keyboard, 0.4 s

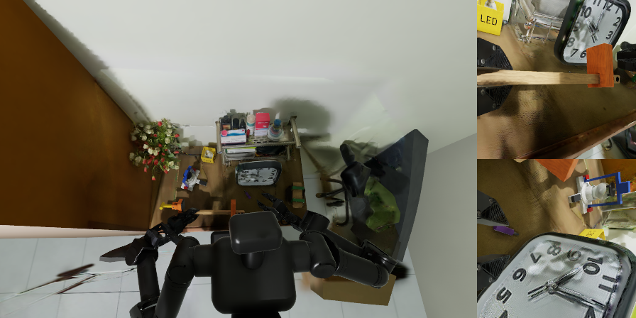R 124 1220 193, -59 59 55, 65 -6 76, 37. L -226 1216 120, 63 57 53, -2 70 -72, 18. Camera 1344, 0 94 33, 100 0 0

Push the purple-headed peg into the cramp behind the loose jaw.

R> a32 f60 w10 k11 e13 l7 x1 L> x18
